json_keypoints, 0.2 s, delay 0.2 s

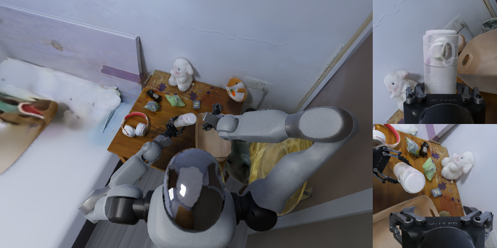R 490 -81 326, 68 21 -71, 71 -43 55, 102. L 533 57 186, 82 -50 -28, -55 -54 -63, 66. Camera -113 9 1271, 50 2 -87, 2 -100 -1
{"right": {"points": [409.1, -106.3, 410.7, 447.0, -55.1, 292.2, 533.6, -107.8, 359.8]}, "left": {"points": [435.5, 117.9, 219.6, 509.6, 34.1, 158.6, 557.1, 80.6, 212.9]}}

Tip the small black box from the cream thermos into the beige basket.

{"right": {"points": [385.7, -92.9, 388.2, 420.6, -51.8, 264.9, 511.0, -70.4, 344.4]}, "left": {"points": [455.8, 88.6, 252.6, 530.2, 12.4, 192.8, 556.6, 24.5, 227.3]}}
